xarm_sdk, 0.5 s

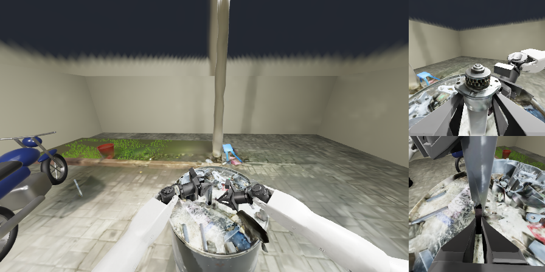R 602 -32 69, 29 81 -51, 94 -34 0, 11. L 627 30 175, 42 -91 2, -91 -42 -1, 47. Base. Camera 143 60 608, 94 -1 -34, -1 -100 0
right.set_servo_cartesian([602.5, -32.0, 68.7, -179.6, -59.2, 69.9])
right.set_gripper_position(102)
left.set_servo_cartesian([627.0, 30.3, 175.5, -25.1, -88.5, 139.8])
left.set_gripper_position(440)
base.move(0.0, 0.0, 0.0)

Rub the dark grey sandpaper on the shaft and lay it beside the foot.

right.set_servo_cartesian([604.3, -20.3, 73.4, -179.3, -59.7, 70.0])
right.set_gripper_position(0)
left.set_servo_cartesian([629.9, 32.3, 172.6, -48.2, -89.1, 163.8])
left.set_gripper_position(8)
base.move(-0.1, 0.1, 0.0)
